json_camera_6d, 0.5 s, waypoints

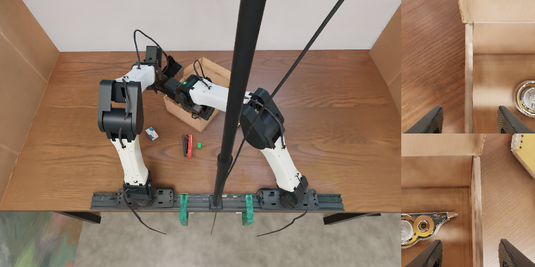R 27 -98 933, 34 2 94, 79 53 -30, 43. L -114 -192 993, 33 4 94, 79 53 -30, 43. Camera 890, -2 -46 -89
{"right": {"position": [0.027, -0.098, 0.933], "rotation": [0.508, -0.845, -0.167, 0.791, 0.535, -0.296], "gripper": 0.043}, "left": {"position": [-0.114, -0.192, 0.993], "rotation": [0.507, -0.850, -0.143, 0.795, 0.525, -0.304], "gripper": 0.043}}

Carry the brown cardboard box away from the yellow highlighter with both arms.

{"right": {"position": [0.039, -0.094, 0.953], "rotation": [0.499, -0.853, -0.154, 0.792, 0.521, -0.318], "gripper": 0.043}, "left": {"position": [-0.110, -0.196, 1.008], "rotation": [0.500, -0.852, -0.154, 0.799, 0.523, -0.297], "gripper": 0.042}}
